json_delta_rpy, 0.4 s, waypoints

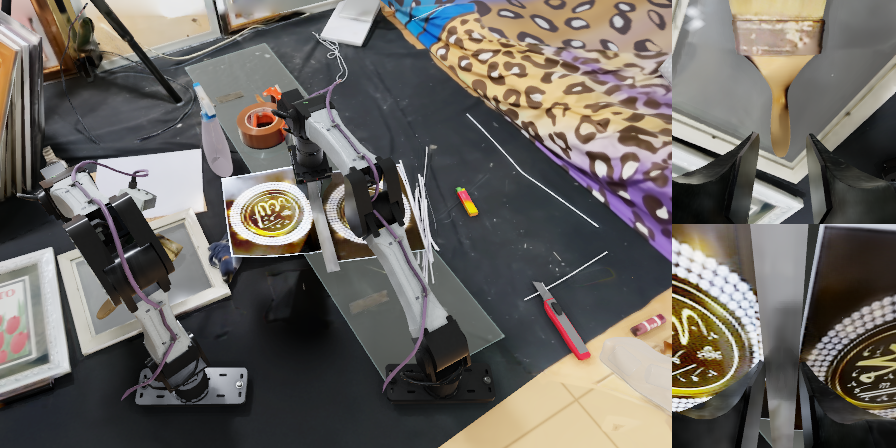R 456 8 46, 18 2 -98, 19 -98 2, 27. L 224 390 98, 24 -17 -95, -52 -85 2, 39. Camera -415 -24 1040, 61 -1 -79, -2 -100 0

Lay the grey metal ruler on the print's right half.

{"right": {"position": {"x": -12.2, "y": -81.3, "z": 4.2}, "rotation": {"roll": 0.6, "pitch": -0.4, "yaw": -0.2}, "grip": 0.15}, "left": {"position": {"x": -0.1, "y": 0.1, "z": -0.9}, "rotation": {"roll": 0.3, "pitch": 0.1, "yaw": 0.2}}}
